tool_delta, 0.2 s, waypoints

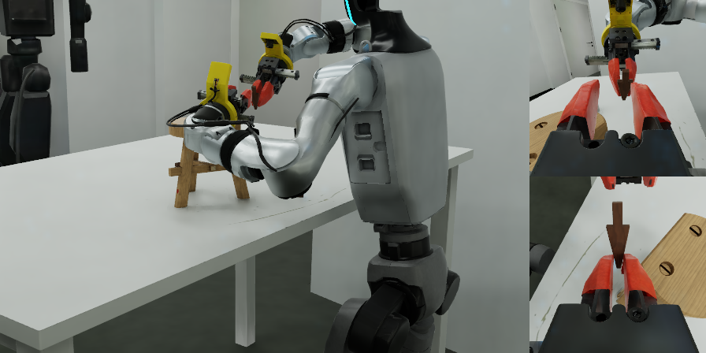R -12 160 1310, -32 55 -77, -94 -10 32, 6. L -42 137 1248, 34 -27 90, 94 13 -31, 26. Camera 352, 0 23 97, 100 -1 0

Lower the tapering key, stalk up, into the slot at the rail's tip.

R508504498498503498494 L501503502499501500501
